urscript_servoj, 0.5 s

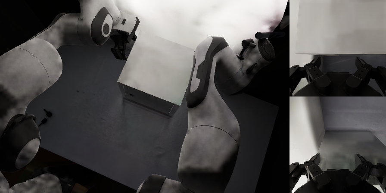R joints 19 33 -20 -89 38 115 27, 686 -133 201, -2 39 -92, -100 -4 0, 85. L joints 0 27 -2 -98 -25 124 55, 668 150 198, 1 -36 -93, -100 -3 0, 85. Camera 305 -75 1084, 22 10 -97, 41 -91 0
servoj([0.3279, 0.5789, -0.3405, -1.5597, 0.6563, 2.0097, 0.4647]) # right
rq_move(0) # right
servoj([-0.0054, 0.4738, -0.0403, -1.7064, -0.4282, 2.1634, 0.9536]) # left
rq_move(1) # left

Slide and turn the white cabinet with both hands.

servoj([-0.0047, 0.4611, -0.0390, -1.7200, -0.4280, 2.1624, 0.9553]) # left
rq_move(0) # left
